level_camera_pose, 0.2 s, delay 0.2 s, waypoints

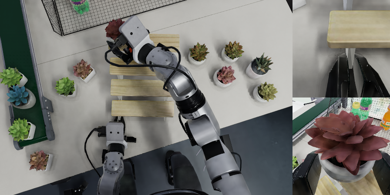R -73 605 310, -69 37 63, 68 2 73, 58. L -86 815 125, 3 43 90, 100 1 -3, 8. Camera 825, 0 97 23, 100 0 0
R482651327431537563568502573058 L478704281503543590600501497008

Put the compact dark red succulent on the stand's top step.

R480658330431536563568502573017 L479704281502542591600501497000
